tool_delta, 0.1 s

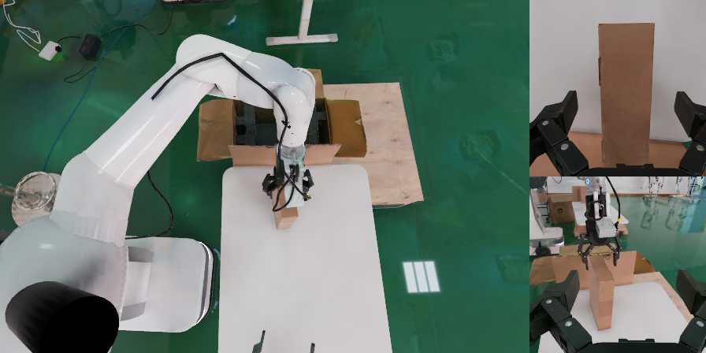R 48 656 -122, 23 9 97, 97 -5 -23, 95. L 69 874 226, 3 98 -22, -99 0 -12, 93. Camera 1122, 0 95 31, 100 0 0

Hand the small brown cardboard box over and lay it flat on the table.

L499500506500501499501
